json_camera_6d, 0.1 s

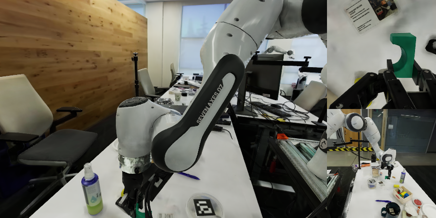R -83 306 485, -3 94 33, -50 27 -82, 31. Camera 523, 1 -94 -33
{"arm": {"position": [-0.083, 0.306, 0.485], "rotation": [0.866, 0.192, -0.462, -0.499, 0.269, -0.824], "gripper": 0.031}}

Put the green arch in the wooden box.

{"arm": {"position": [-0.085, 0.229, 0.535], "rotation": [0.945, 0.118, -0.305, -0.327, 0.314, -0.891], "gripper": 0.000}}
